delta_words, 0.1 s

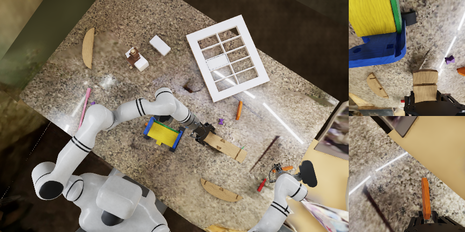R 477 1124 -128, 25 97 6, 22 1 -97, 24. L 154 1022 23, 55 75 -36, 55 0 83, 50. Camera 1163, 1 99 11, 100 -1 0

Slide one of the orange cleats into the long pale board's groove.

R right 2 down 7 near 1 tipaway 0 close 1 L right 0 close 42
